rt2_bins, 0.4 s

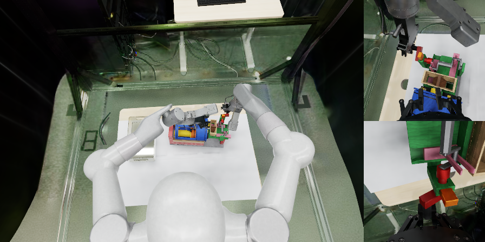R 600 -261 151, 22 11 -97, 14 98 14, 13. L 509 -130 235, 27 -65 -71, -96 -20 -18, 21. Camera 30 4 1229, 43 -1 -90, -6 -100 -2

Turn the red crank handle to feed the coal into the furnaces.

0 128 128 119 128 128 128 217 128 128 128 128 128 128 180
